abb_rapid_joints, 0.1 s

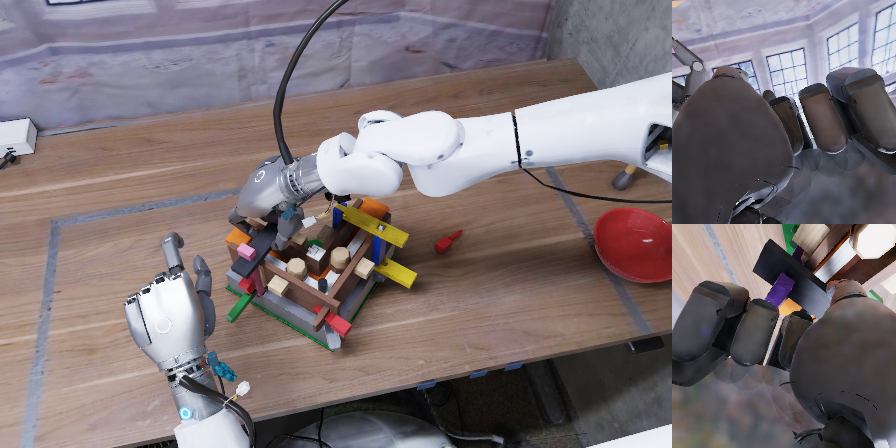R joints 36 -34 -111 -107 -2 -13 19, 516 98 171, 1 3 -100, -73 -68 -3, 28, tips -31 -139 247, -31 -178 250, -8 -135 151, 11 -139 143, 32 -146 135. L joints 81 33 29 -125 60 43 42, 473 206 239, 93 -10 -36, 36 50 79, 25, tips -21 150 239, -20 182 240, 0 141 147, 18 144 139, 35 150 128. Camera 48 86 883, 55 -12 -83, -21 -98 0
T_ROB_R: MoveAbsJ [35.7,-34.5,-110.7,-106.6,-2.4,-12.8,19.5], vmax, fine, tool0;
T_ROB_R: g_MoveTo 27.7;
T_ROB_R: Set_thumb [-31.3,-139.3,247.1];
T_ROB_R: Set_index [-30.7,-178.2,249.9];
T_ROB_R: Set_middle [-8.2,-134.8,151.4];
T_ROB_R: Set_ring [11.0,-138.5,142.9];
T_ROB_R: Set_little [32.3,-146.0,135.2];
T_ROB_L: MoveAbsJ [81.4,33.0,29.2,-124.7,59.9,43.3,42.5], vmax, fine, tool0;
T_ROB_L: g_MoveTo 24.9;
T_ROB_L: Set_thumb [-21.2,150.0,239.2];
T_ROB_L: Set_index [-20.3,182.1,239.6];
T_ROB_L: Set_middle [0.2,141.2,146.5];
T_ROB_L: Set_ring [17.9,144.5,138.6];
T_ROB_L: Set_little [35.4,150.0,128.3];

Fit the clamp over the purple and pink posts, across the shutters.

T_ROB_R: MoveAbsJ [35.4,-33.3,-110.4,-105.0,-2.2,-12.3,19.6], vmax, fine, tool0;
T_ROB_R: g_MoveTo 0.0;
T_ROB_R: Set_thumb [-31.3,-139.2,247.2];
T_ROB_R: Set_index [-30.7,-178.3,249.9];
T_ROB_R: Set_middle [-8.3,-134.9,151.3];
T_ROB_L: g_MoveTo 24.2;
T_ROB_L: Set_thumb [-21.2,150.0,239.3];
T_ROB_L: Set_index [-20.4,182.5,239.7];
T_ROB_L: Set_ring [17.9,144.5,138.5];
